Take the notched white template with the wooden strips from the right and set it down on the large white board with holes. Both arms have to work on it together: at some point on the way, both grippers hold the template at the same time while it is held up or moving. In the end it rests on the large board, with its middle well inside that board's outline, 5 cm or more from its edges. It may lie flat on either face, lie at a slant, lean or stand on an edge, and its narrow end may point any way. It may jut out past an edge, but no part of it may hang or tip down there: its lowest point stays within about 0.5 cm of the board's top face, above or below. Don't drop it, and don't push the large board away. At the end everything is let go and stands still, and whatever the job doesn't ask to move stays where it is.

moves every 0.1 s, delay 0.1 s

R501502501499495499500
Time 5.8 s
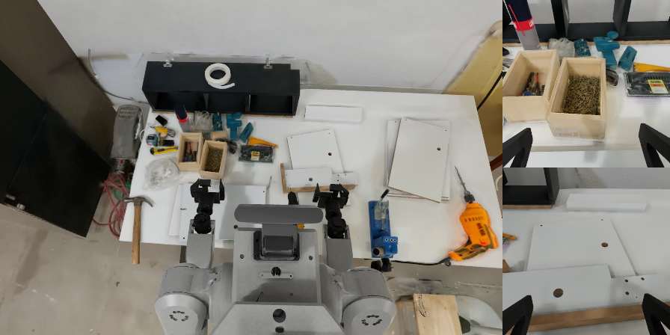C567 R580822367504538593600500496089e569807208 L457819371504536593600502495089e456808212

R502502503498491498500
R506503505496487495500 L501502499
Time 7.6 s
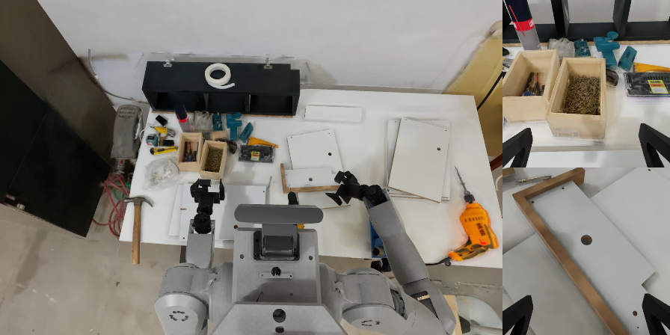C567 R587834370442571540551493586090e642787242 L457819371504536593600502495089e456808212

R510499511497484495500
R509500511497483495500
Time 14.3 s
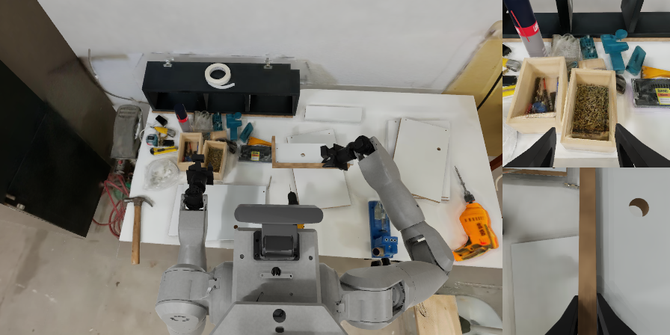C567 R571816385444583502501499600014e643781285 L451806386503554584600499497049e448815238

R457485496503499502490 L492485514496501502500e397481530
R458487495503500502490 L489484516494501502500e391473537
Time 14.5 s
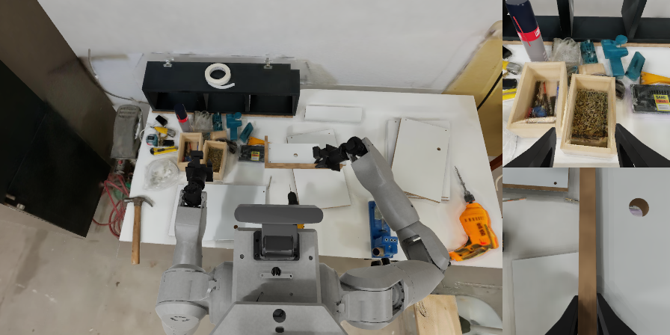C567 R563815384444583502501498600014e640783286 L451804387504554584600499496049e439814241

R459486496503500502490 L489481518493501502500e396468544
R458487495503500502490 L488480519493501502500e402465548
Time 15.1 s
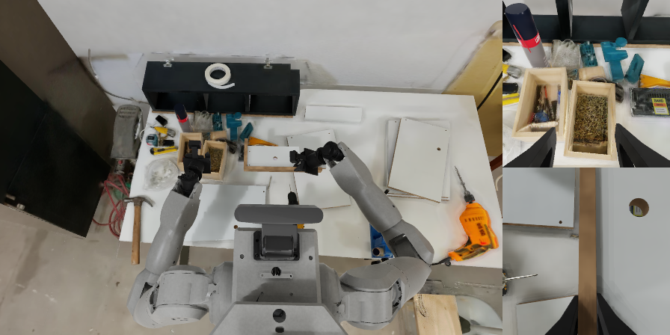C567 R541813380445583506503495600014e632789290 L450797393505561579600498495049e409804257

R458487495504500502490 L489485513497500503500e462476527
R458487494503500502490 L491488510
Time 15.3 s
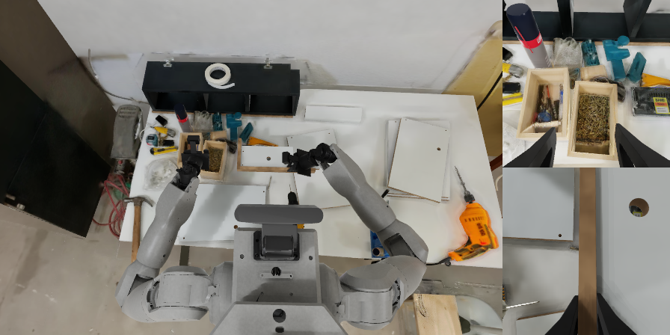C567 R534813379445583507503494600014e628791291 L448794395505563577600499495049e402800262

R458486494503499502490 L495494505
R458486495503499502490 Le481485506
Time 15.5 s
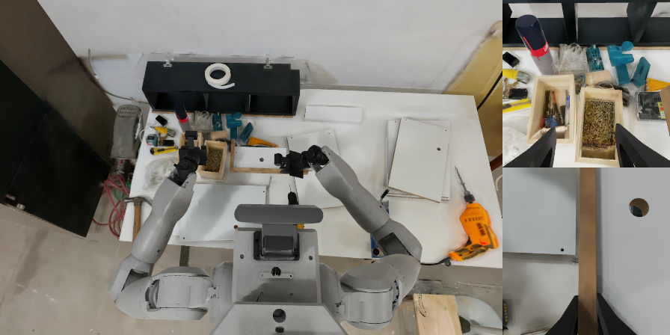C567 R527813377445583508503493600014e624793293 L447792397504562578600500495049e399798265

R458485496504500502490 Le474480506
R459486496504500502490 L497500500
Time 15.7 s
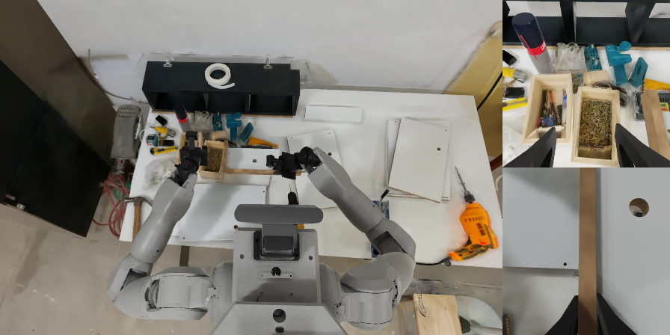C567 R519812376446583509504491600014e620795295 L450795395507564576600498493049e396795265

R462486495503499502490 L492494503
R468487496503499502490 L497496502e479481508
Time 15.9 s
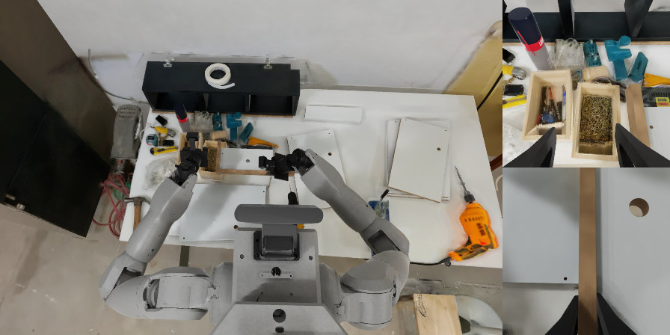C567 R512812375446583510504491600014e616796296 L446793397503563578600501496049e393793266

R474487499503500502490e477510504 L502502500e472474509
R482488500e480509501 L498501499e471472509
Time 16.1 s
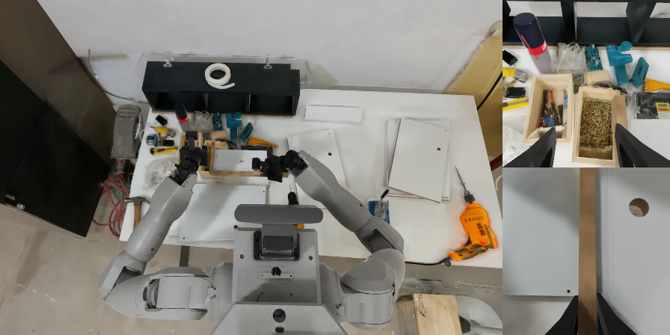C567 R508811374446583511504490599014e613798297 L450795395507564576600498493049e390790267

R483489499 L491495502
R484491497 L499499501
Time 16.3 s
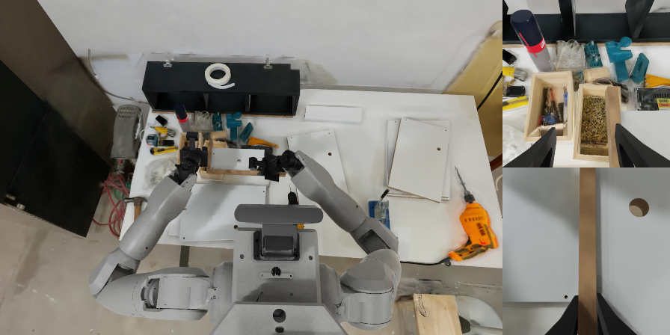C567 R505811374445583511504489599014e610799297 L446792397503563578600501495049e387787268

R487491499502500501490 L503504498e482480507
R488490500e485506500 L503504498e478476508
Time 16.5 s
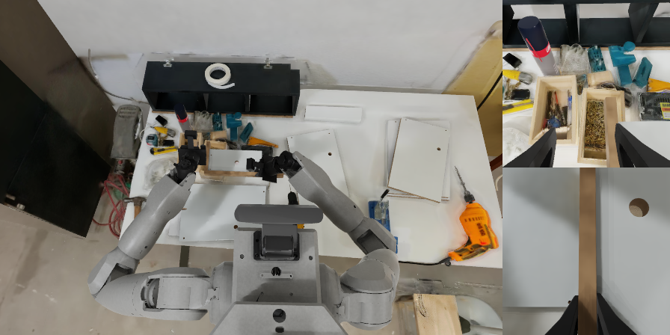C567 R503811373445583511504490599014e608800297 L449794396505563578600499495049e385785268

R489490501e484507499 L495498500
R486490500 L494494503
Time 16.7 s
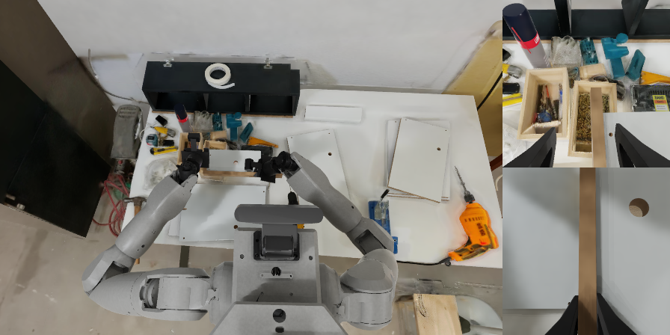C567 R503810374446583513505488599014e606801297 L446793397503563577600501495049e383782269

R486491497 L504502499
R490492499 L505506497e487484506
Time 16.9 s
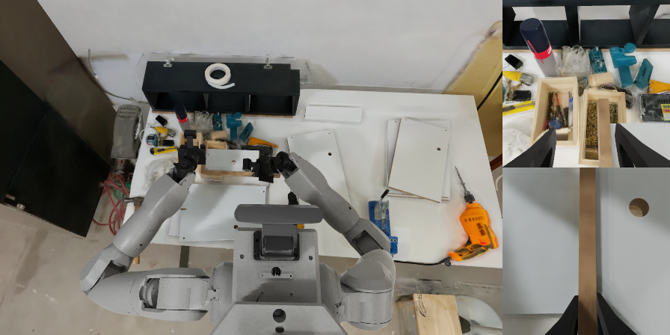C567 R500810373445583512504489599014e604802297 L447792397503562578600501495049e382781270

R495492502e490505498 L501503499e487484506
R496491503e491504498 L494496501
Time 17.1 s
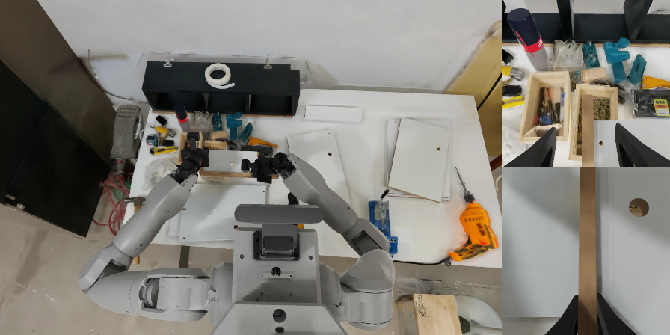C567 R500810373446583511504489599014e603802296 L449795395505565576600499494049e380780270

R495492502 L495494503
R495493499 L503503499
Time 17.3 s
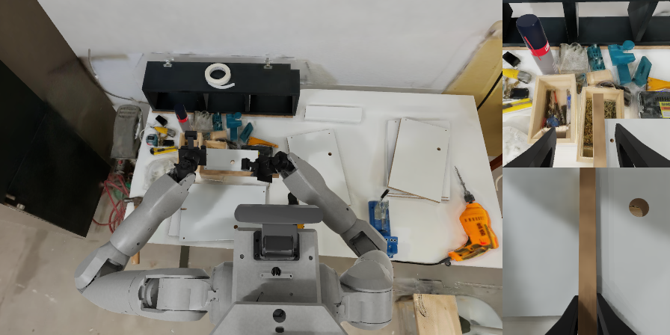C567 R500810373446583512505489599014e602803296 L446792397503562578600501496049e379778271

R496493500 L504505497
R496492500 L501502499
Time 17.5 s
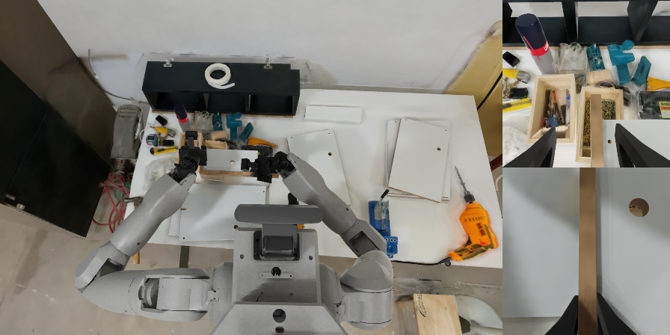C567 R499810373446583512505489599014e602803296 L447794396504563577600500495049e379778271

R497493500
R498494501
